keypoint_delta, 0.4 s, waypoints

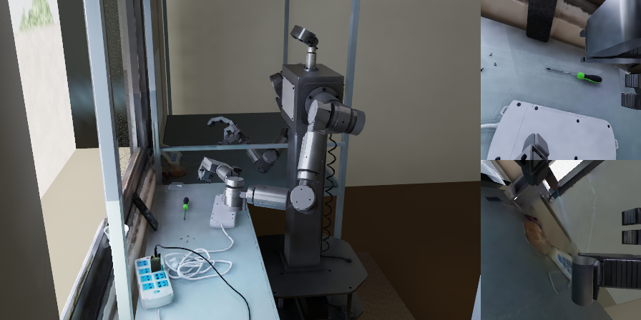R -118 703 2255, -92 36 -12, 24 30 -92, 124, tips -60 -28 152, -103 -169 146, -79 -190 142, -6 -90 64. L -109 746 1699, -14 99 -5, -67 -5 74, 129, tips -62 47 147, -95 192 126, -74 219 119, -11 105 33. Camera 865, 0 34 94, 100 0 0

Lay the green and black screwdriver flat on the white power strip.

R500500500500500500500500500 L497497544528511508541495520t500500500i500500500m500500500r500500499
